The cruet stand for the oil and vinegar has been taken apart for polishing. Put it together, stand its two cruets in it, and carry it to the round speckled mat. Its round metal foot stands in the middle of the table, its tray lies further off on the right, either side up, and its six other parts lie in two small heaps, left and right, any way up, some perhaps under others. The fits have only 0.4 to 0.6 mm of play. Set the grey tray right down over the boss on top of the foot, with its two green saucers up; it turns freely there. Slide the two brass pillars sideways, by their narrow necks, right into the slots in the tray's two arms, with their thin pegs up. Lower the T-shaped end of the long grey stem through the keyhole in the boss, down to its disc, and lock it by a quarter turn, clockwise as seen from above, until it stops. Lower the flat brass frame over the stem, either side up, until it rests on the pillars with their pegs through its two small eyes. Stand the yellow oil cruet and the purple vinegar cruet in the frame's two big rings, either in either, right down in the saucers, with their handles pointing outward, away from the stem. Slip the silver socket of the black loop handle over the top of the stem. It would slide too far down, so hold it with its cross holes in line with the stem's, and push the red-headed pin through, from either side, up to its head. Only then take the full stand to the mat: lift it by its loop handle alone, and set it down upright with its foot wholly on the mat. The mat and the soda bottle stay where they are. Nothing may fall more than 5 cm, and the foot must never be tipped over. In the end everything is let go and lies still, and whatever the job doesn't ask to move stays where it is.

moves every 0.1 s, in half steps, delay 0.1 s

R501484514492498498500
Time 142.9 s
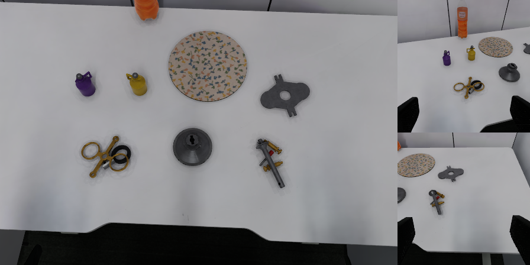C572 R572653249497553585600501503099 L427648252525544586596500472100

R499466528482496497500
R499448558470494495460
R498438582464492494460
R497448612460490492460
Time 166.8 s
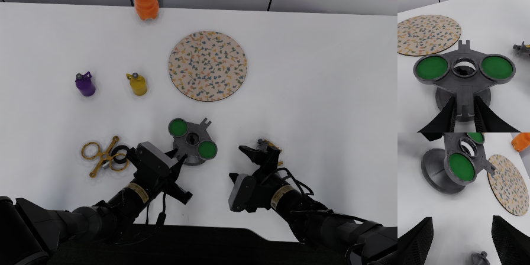C572 R519699300451561563527442577060 L488704300556549566577498436018

hold
hold
L500502500504500496490
L498504498508500494490
L496510496510500492490
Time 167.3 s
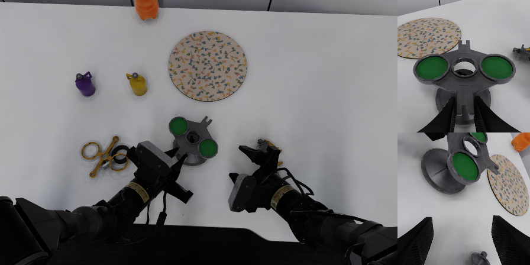C572 R519699300451561563527442577060 L488703301557547568577498436018

L492520490508502492490
L491522488508502492490
L492520490508502492490
L492516492504500496490
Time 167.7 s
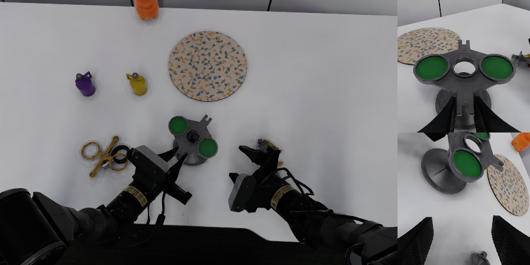C572 R519699300451561563527442577060 L488704301560538570577498436018

L492514494
L492514494
L492516494
L492518494
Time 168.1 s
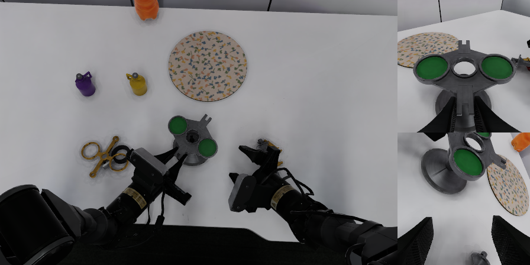C572 R519699300451561563527442577060 L488704301561535571577498436018

L494514494
L496508496
L498504498
hold
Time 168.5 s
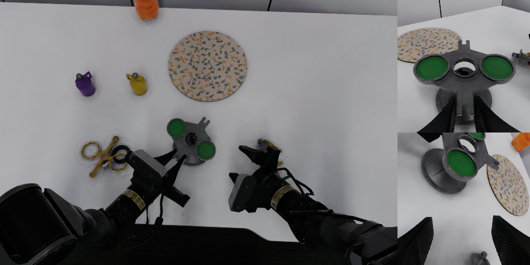C572 R519699300451561563527442577060 L487706300560537571577498436018

hold
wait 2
L500506500
L500510500
L500512502
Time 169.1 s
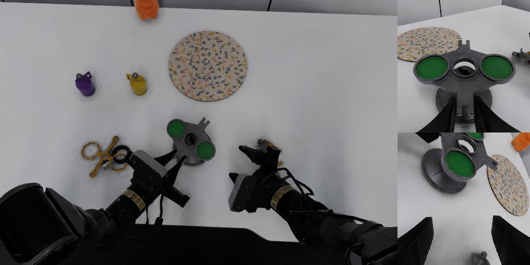C572 R519699300451561563527442577060 L487707300560537571577498436018

L502508504
L504502506498500500490
L506500508
L506500508496500504490
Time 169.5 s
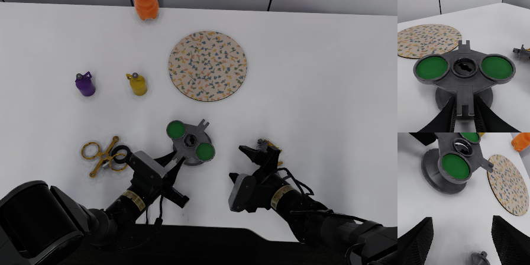C572 R519699300451561563527442577060 L487708300560538570577498436018

L506500506494500504490
L504500504494500506490
L502500504494500506490
L502498504494500506490
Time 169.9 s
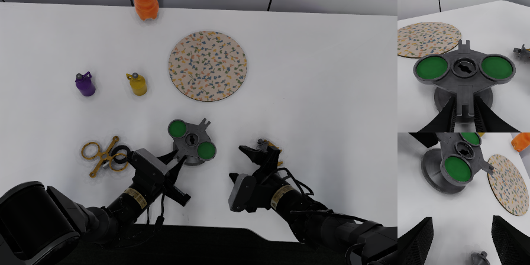C572 R519699300451561563527442577060 L488708300560540569577497436018

L502498502496500506490
L502496502496500506490
L502496502496500506490
L502496502494500506490
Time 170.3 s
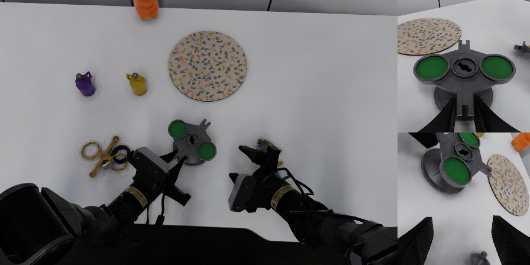C572 R519699300451561563527442577060 L488708300559543568577498436018

L502498502494500506490
L502500502494500506490
L502500500494500506490
hold
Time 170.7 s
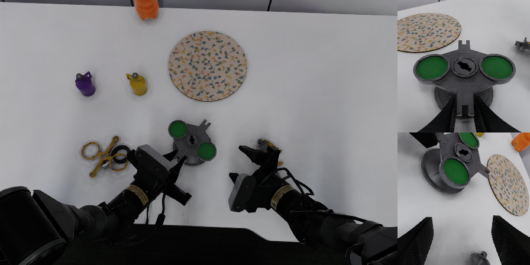C572 R519699300451561563527442577060 L488708300557548567577498436018

hold
hold
hold
hold
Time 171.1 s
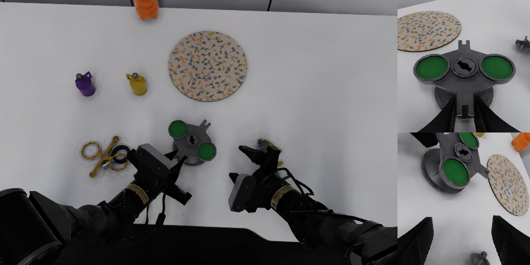C572 R519699300451561563527442577060 L487708300557549566576498436018

hold
hold
hold
hold
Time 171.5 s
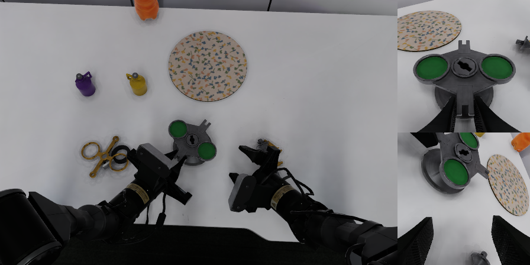C572 R519699300451561563527442577060 L488708300556549566577498436018

hold
R509496512502510500500 L500498500
R519492523504522498500
R534488535506536496463 L500498500500500500514
R544486540506544496463 L500498500500500500514
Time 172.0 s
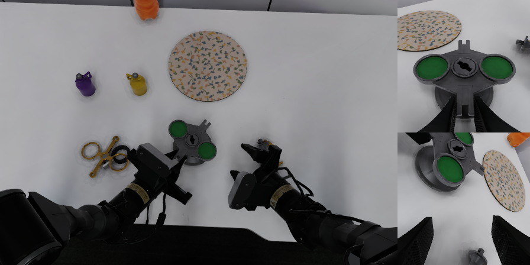C572 R521699302456560567531441574053 L488708300556550566577498436018

R552486536504550496478 L500498500500500500511
R555486530502552496500
R557490516498552496500 L483488479
R556496504496552496500 L468474459
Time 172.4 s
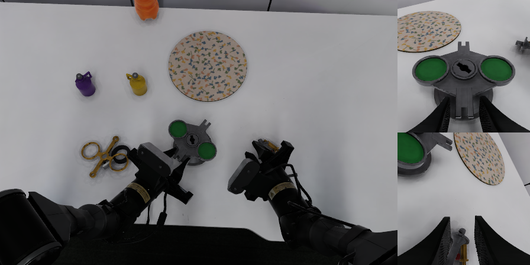C572 R530698307478561576548438562024 L488708300557549566577498436030

R554502490490550498500 L463464468504504500500
R551506480486550501500 L465460488508508498500
R545510468482548503500 L471456521514516495529
R538516458480546503500 L474452543520524493529
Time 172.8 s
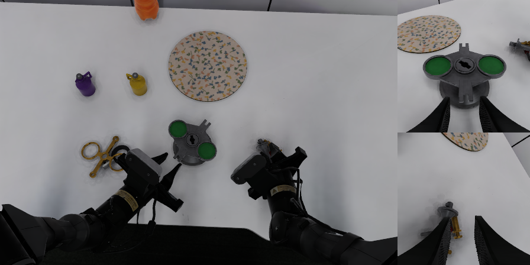C572 R539699305502565576563440550024 L483702297558548566575499434037

R530520451478542505500 L470458547520530495516
R522520447478538507500 L466464544520534497500
R512516453480530507500 L457476532518534499500
R506512460484522507500 L449486520514534501500
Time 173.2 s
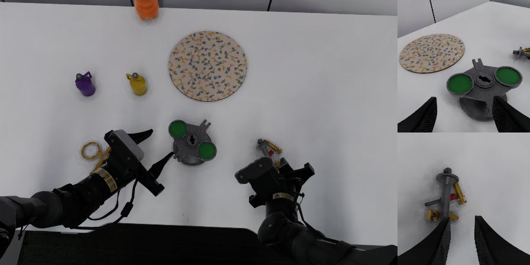C572 R545703298518574565574446540024 L477696306568541561564506424059

R501506476490512504500 L440502503508536504500
R497500488496506504500 L434518491502536504500
R496496498 L427532471494538502500
R494496502 L422542455490538500500
